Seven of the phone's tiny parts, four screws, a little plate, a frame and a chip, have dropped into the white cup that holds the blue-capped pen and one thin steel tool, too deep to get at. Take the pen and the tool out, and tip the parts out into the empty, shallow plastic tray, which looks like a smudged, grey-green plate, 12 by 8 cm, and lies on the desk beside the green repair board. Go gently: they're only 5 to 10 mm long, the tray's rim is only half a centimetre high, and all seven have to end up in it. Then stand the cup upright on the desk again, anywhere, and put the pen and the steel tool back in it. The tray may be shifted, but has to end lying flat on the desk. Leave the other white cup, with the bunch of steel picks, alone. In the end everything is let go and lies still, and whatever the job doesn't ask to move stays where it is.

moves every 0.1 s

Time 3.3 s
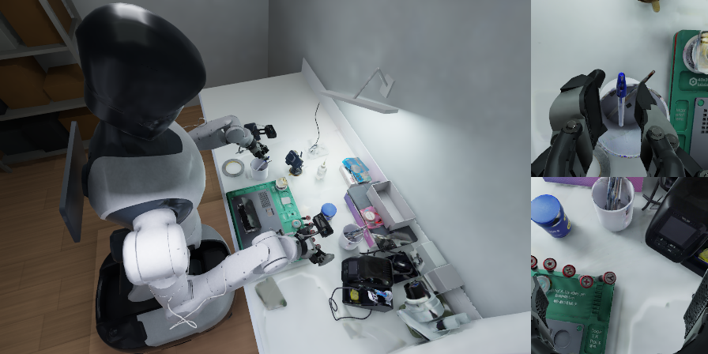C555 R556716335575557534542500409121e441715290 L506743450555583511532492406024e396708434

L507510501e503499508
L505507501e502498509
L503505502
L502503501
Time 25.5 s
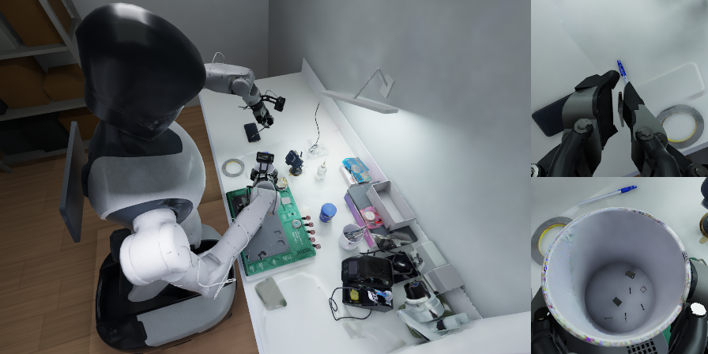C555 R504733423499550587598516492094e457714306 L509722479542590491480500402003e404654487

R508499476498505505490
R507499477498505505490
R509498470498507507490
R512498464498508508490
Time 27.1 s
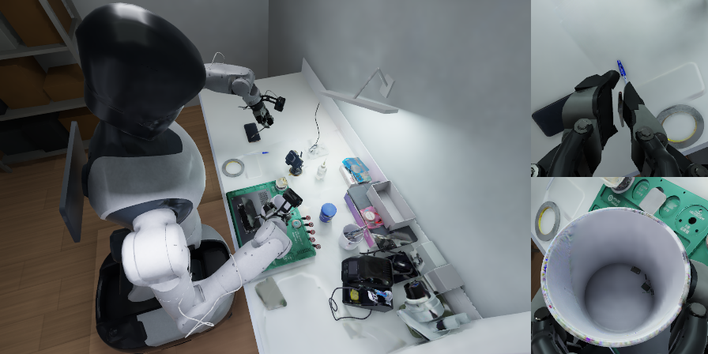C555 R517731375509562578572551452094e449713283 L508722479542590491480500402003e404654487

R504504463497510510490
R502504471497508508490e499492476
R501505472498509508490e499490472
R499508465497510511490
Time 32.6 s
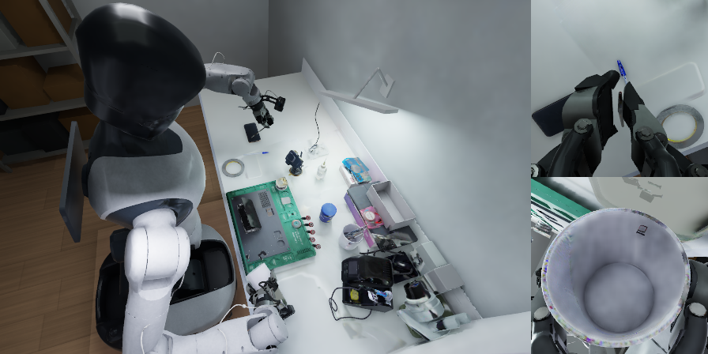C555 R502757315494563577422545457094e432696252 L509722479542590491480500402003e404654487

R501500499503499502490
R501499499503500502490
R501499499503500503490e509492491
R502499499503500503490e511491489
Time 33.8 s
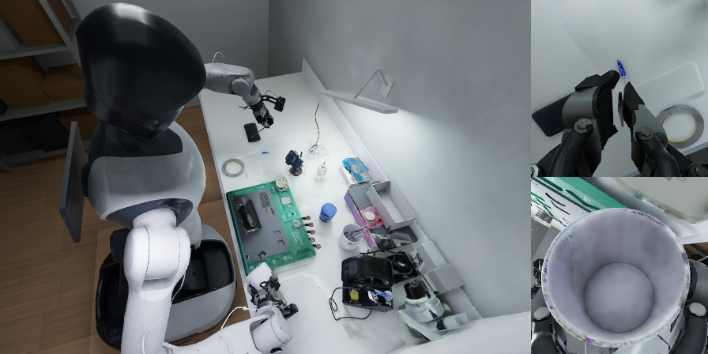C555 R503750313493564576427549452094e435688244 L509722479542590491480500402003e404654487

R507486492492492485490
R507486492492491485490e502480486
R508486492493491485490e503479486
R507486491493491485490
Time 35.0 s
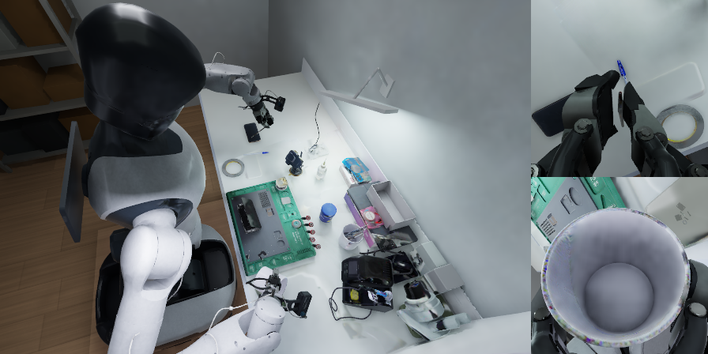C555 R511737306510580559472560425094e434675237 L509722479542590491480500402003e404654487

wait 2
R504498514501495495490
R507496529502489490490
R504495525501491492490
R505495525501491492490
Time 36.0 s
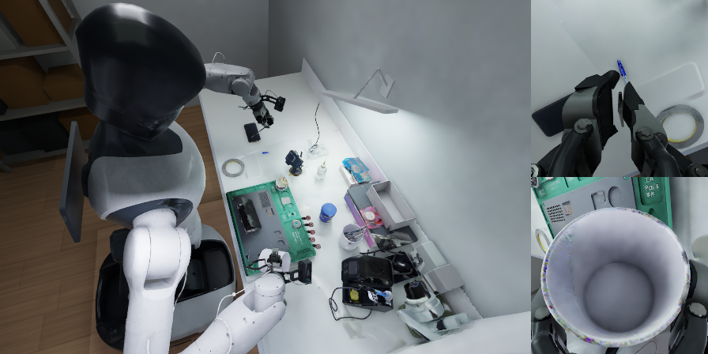C555 R515735326512575565506565424093e446677237 L509722479542590491480500402003e404654487

R506494525502491492490
R507495524501492492490
R507495531501489489490
R506495524501491492490
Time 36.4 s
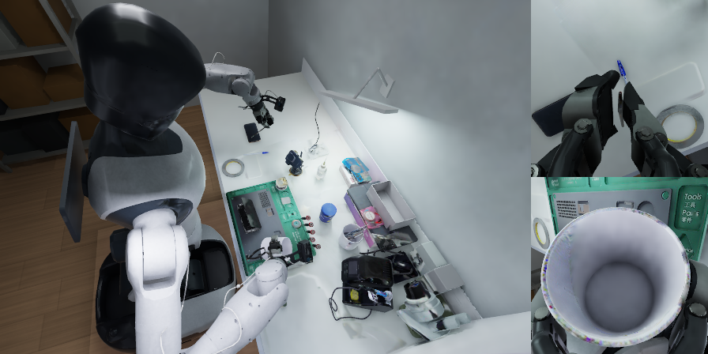C555 R517733336512573568523564427093e453679239 L509722479542590491480500402003e404654487

R506495525502491492490
R506496531502489489490
R504495527502492492490
R503495528503492493490
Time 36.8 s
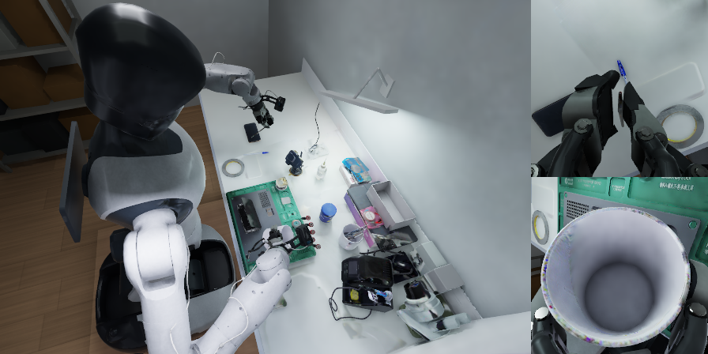C555 R519732347512570571542561433093e459684244 L509722479542590491480500402003e404654487

R502497534503490490490
R501497530502491492490
R500497531503492493490
R500498534503491491490
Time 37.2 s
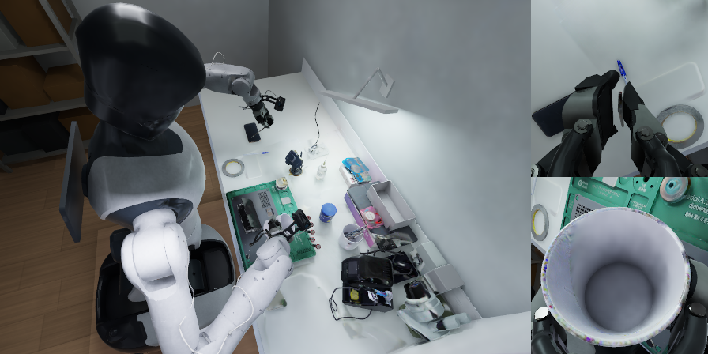C555 R520731357511567573555557439093e463690249 L509722479542590491480500402003e404654487

R498498532503491492490
R497498532503491492490
R496500535503491491490e506518524
R495500534503492492490e505517524
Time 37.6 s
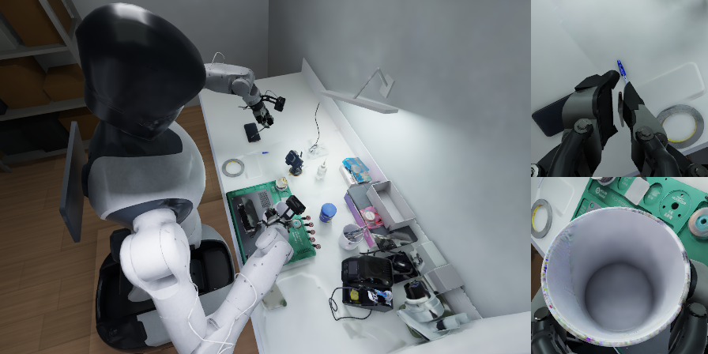C555 R518732372509563577571550451093e467697258 L509722479542590491480500402003e404654487

R494500535504492493490
R493501537504491491490
R492500537503492491490
R491501536503492492490
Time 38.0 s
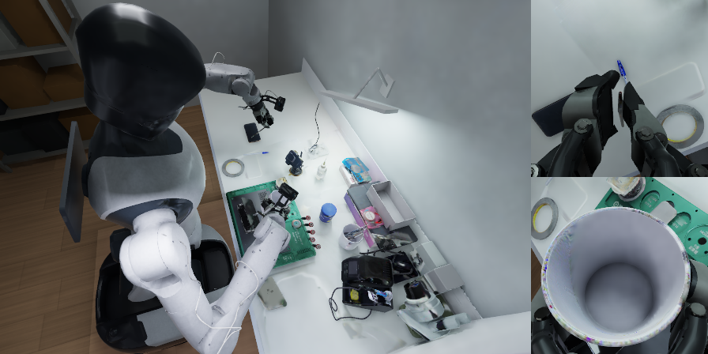C555 R515733385507559580582542462093e470702267 L509722479542590491480500402003e404654487

R491501537504491492490
R490503538504491492490
R494501525503495495490
R493501524503495495490
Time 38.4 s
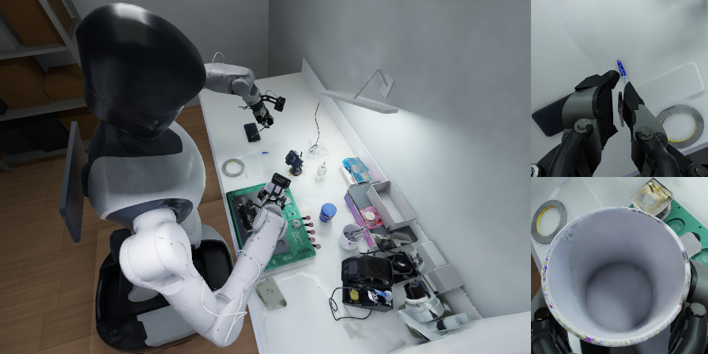C555 R512734397505555583589535472093e472705275 L509722479542590491480500402003e404654487

R492502530503494493490
R487503538503492493490e502509529
R491501526503494495490e500507521
R492500527503495495490
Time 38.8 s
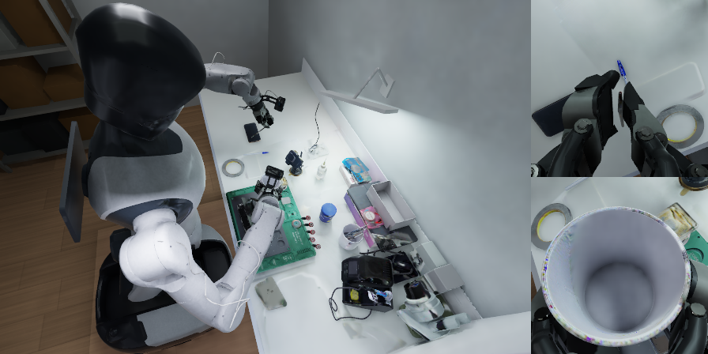C555 R509735408502552585594527481093e473707283 L508722479542590491480500402003e404654487

R492503531503493493490
R487502538504491492490
R492501526503495495490
R492501526503495495490
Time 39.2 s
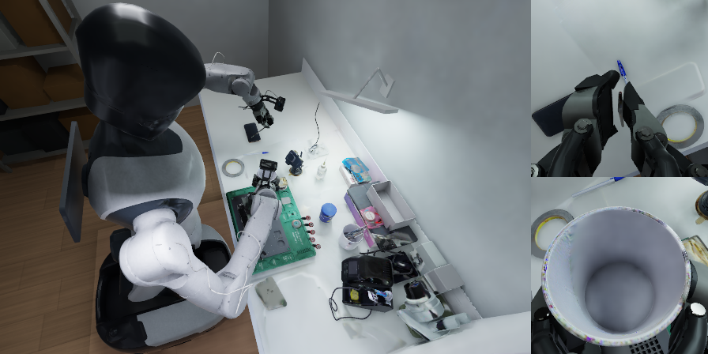C555 R506737420499549587598518491093e475708292 L509722479542590491480500402003e404654487

R491502531503493492490
R488502537503492492490
R492500526502495495490
R492503525503495495490
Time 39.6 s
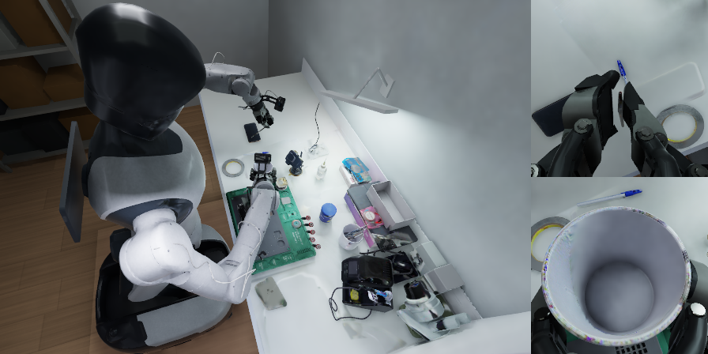C555 R502738431496546589600509500093e477707301 L509722479542590491480500402003e404654487

R491507531503493493490
R489509532502493494490
R492513530503495496490
R494520525503497497490
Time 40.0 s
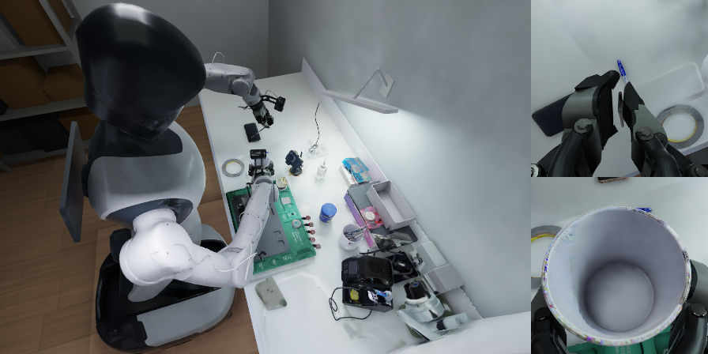C555 R499744442492543590600501508093e478706310 L509722479542590491480500402003e404654487

R495519518501498498490
R496516513
R498514511
R498515509
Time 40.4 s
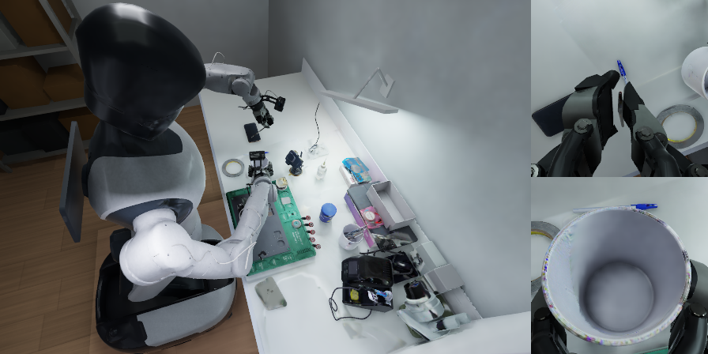C555 R498752446492543590600500509093e477705317 L509722479542590491480500402003e404654487

R498512507
R498508506501499500490
R498506505
R499503504e495501506
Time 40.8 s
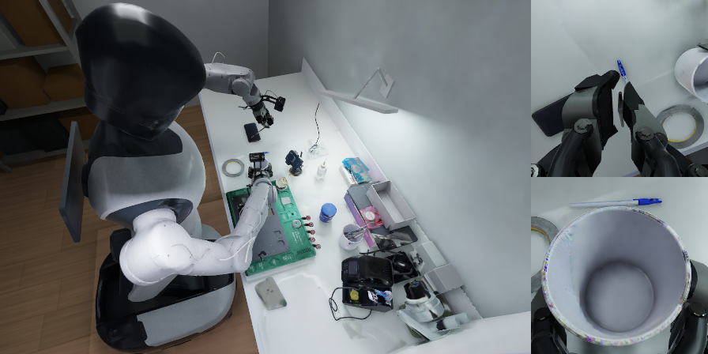C555 R498755448491542590600500510093e477705320 L509722479542590491480500402003e404654487

R499503503e495501505
R499504503
R499506502
R498506502
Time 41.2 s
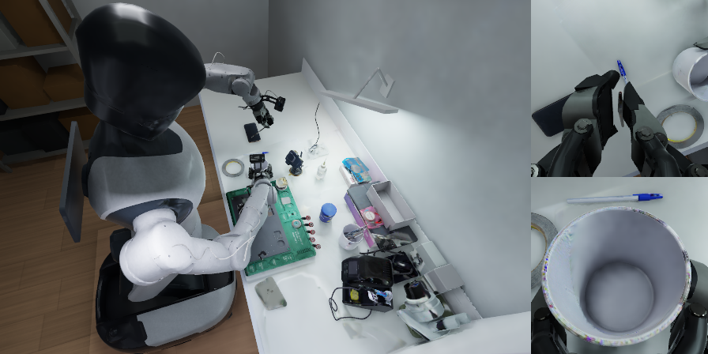C555 R498758448491542590600500510093e476705322 L509722479542590491480500402003e404654487

R498502502
R499500501
hold
hold
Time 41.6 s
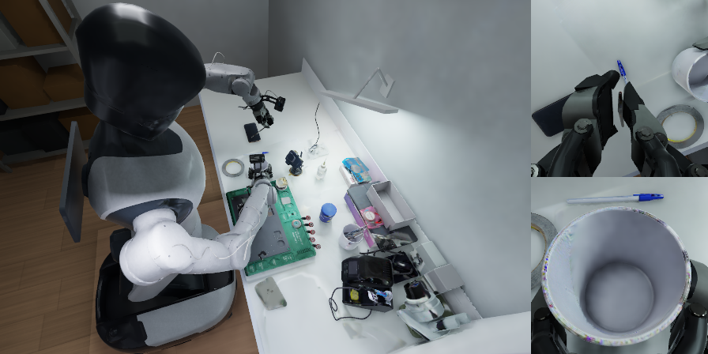C555 R498758448491542590599499510093e476705322 L509722479542590491480500402003e404654487

R499500501501500500514
R499500501501500500513
R499500501500500500511
hold
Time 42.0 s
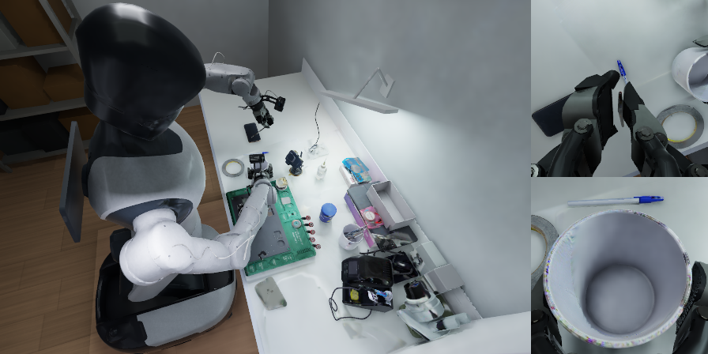C555 R498758449491541591599499510105e476705322 L509722479542590491480500402003e404654487

hold
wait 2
R500494496
R501487492
R503480483 L502499487499501499498
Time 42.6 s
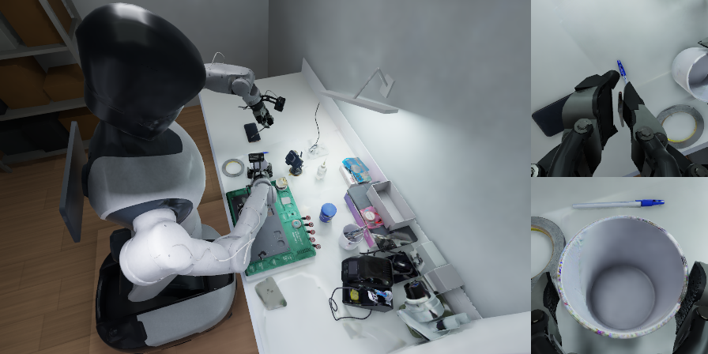C555 R497755448491541591599499511105e476705320 L509722479542590491480500402003e404654487

R505476475 L504497475499502498498
R506477475 L504497471499503498498
R507478474500502500500 L503498471500503498498
R507478472 L503499470500502498498
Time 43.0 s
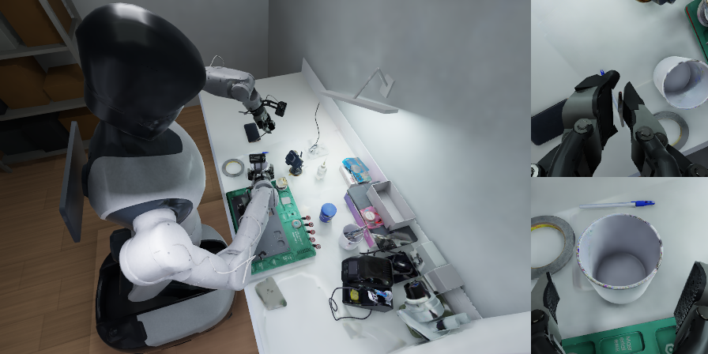C555 R499745437491542591600500510105e476707307 L510720467545589490477500403003e405655487

R506480473500502500500 L503499470499503499498
R508481472500503500500 L503498470499503499498
R509480470500504500500 L504497470499502498498
R510482471499503500500 L504498471499502498498
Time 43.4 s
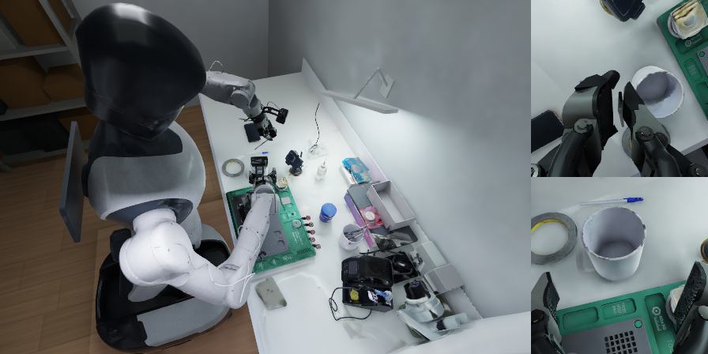C555 R502736427495542591600500506105e476708295 L512719456546588487474499403003e408658486

R509483471499503500500 L503498471500503498498
R510482471500504499500e493499475 L503498470500503498498
R510484472500504499500e492499477 L503498472499503498498e508515495
R506491482 L502498483e505512496
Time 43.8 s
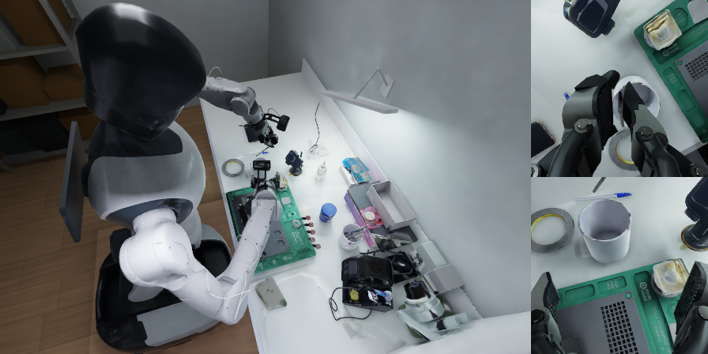C555 R505730417499542591600499502105e474707286 L513719445548586485471500404003e411662485

R505493485 L502498486
R504493485499502501500 L502499487
R505492486 L502498485499501499498
R504493489 L501499489
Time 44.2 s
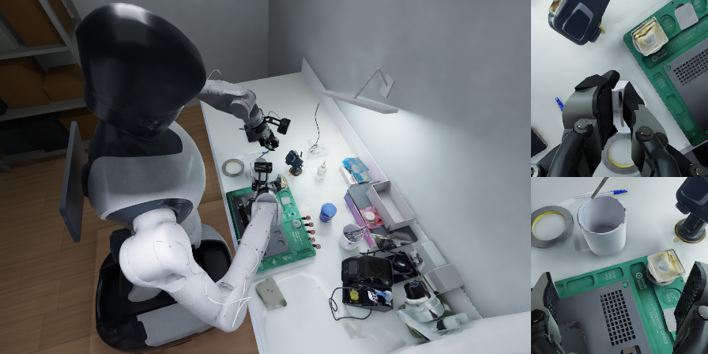C555 R507727412500543590600500500105e474706282 L514718440549586484470499405003e412665484

R504495490 L501499491500501499498
R503497492500501500500 L501500493
R502497493 L501500494
R502497494 L501500494
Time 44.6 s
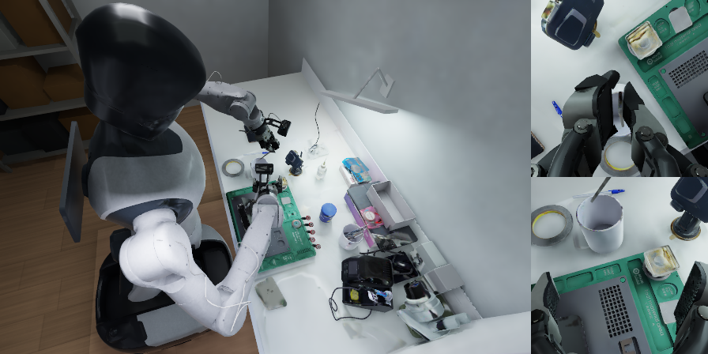C555 R508725409501542591600500499105e474705280 L514718437549586484470499405003e413666484

R503497494499501500500 L501499494
R502497494 L501499494500501499498
R502497495 L500500496
R502499496 L500500498
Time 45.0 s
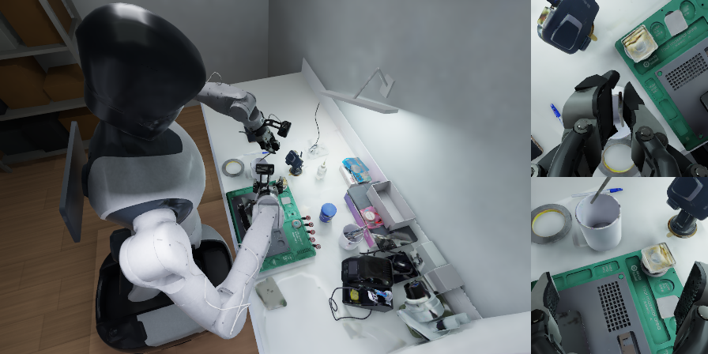C555 R508724407502543590600500498105e474705278 L515717436550585483469500405003e414666484

R501500498
hold
hold
L497516500
L494530501
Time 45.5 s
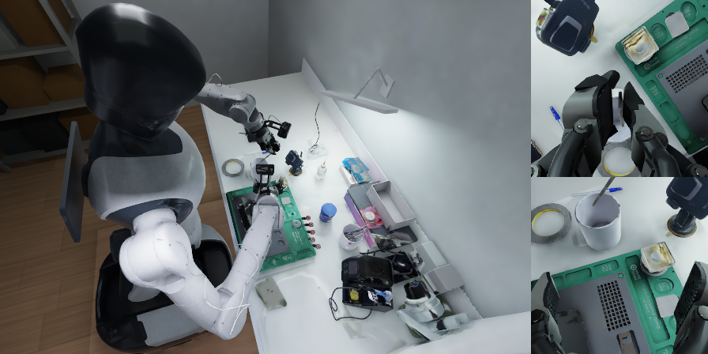C555 R508724407502543590600500498105e474705278 L515721435551584483469500405003e413667483

L490534502
L490532503
L491530504
L491528503
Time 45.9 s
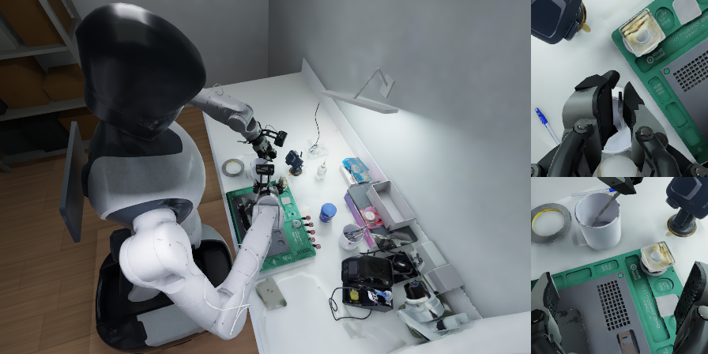C555 R508724407502543590600500498105e474705278 L512733436550585483469500405003e410669483

L493522503
L495518502
L496515501
L496512501
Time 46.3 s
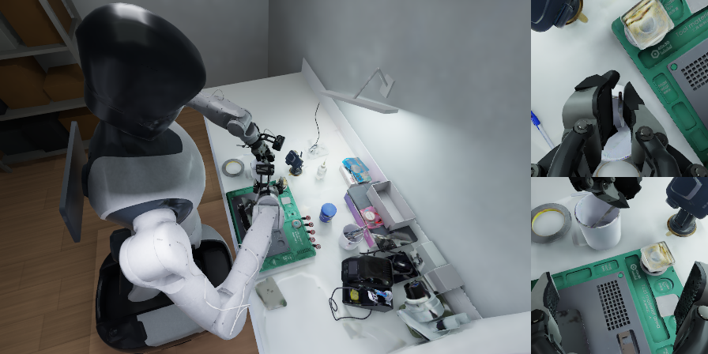C555 R508724407502543590600500498105e474705278 L510739437550585483469500405003e409670482

L496510501
L497507501e497506497
L498506500e498506497
L500506500
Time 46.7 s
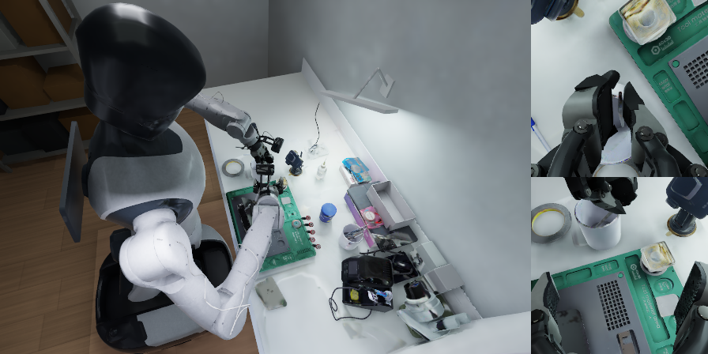C555 R508724407502543590600500498105e474705278 L509742437550585483469500405003e408672481

L500506501
L499507501
L498505500
L499503500
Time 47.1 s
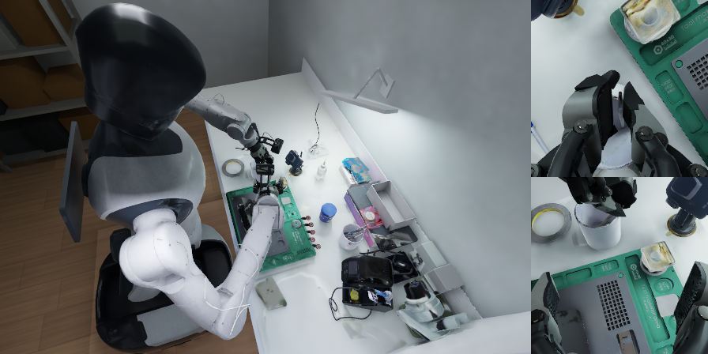C555 R508724407502543590600500498105e474705278 L509744437550585483469500405003e408672481

hold
hold
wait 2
L500500500500500500522
L500500500500500500522
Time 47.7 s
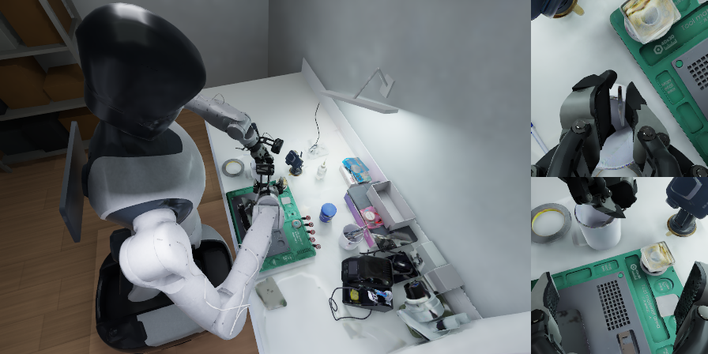C555 R508724407502543590600500498105e474705278 L509744437550585483469500405007e408672481

L500500500500500500516
hold
hold
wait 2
L500490500
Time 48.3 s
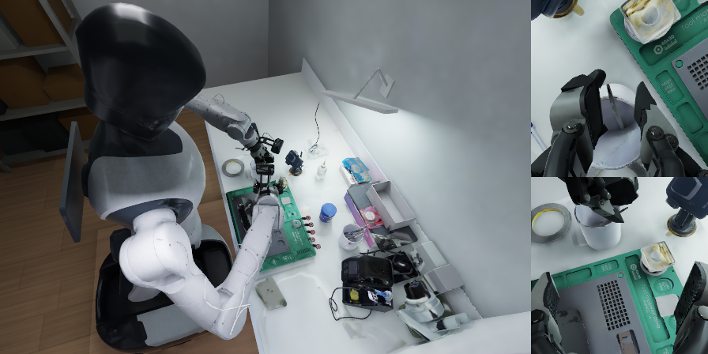C555 R508724407502543590600500498105e474705278 L509744437550585483469500405023e408672481

L500480500
L500476514502495505500
L499479527503490511500
L500487534503489511500
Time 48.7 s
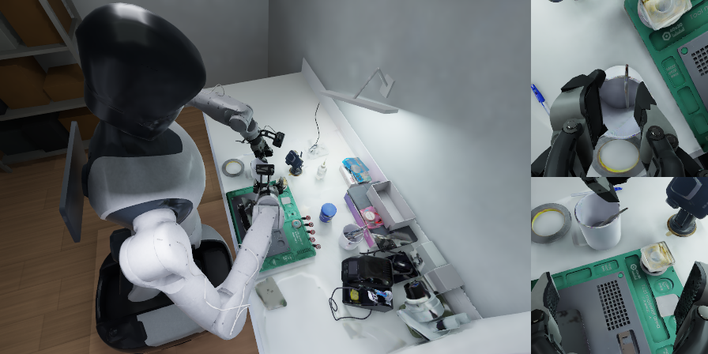C555 R508724407502543590600500498105e474705278 L507737444541591489477499403023e410669482

L501496537502489510500
L499501531501491508500
L500502531501492507500
L498505533501491509500
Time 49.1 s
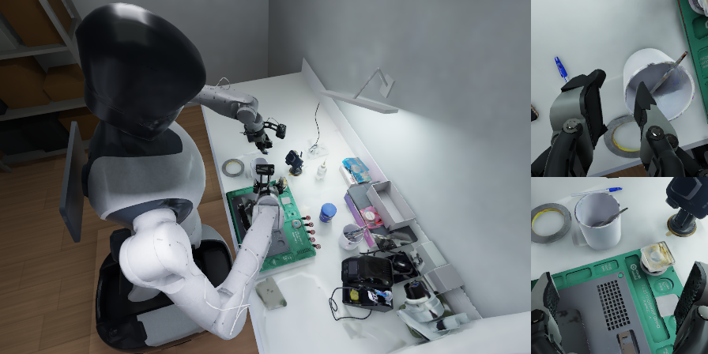C555 R508724407502543590600500498105e474705278 L506738455531595495488498401023e412668483

L499505533501491508500
L499509531501492508500
L497514532501492510500
L498512525500493508500
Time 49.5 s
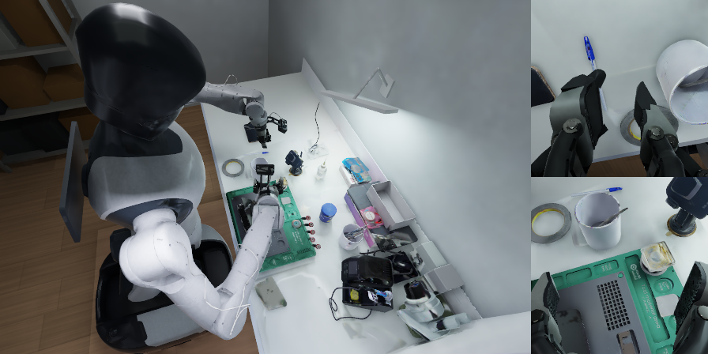C555 R508724407502543590600500498105e474705278 L504742468518598499500499400023e417669482

L498517520500493507506
L497524519500494507506
L497525516500495507500
L498521511500496505508e513500497
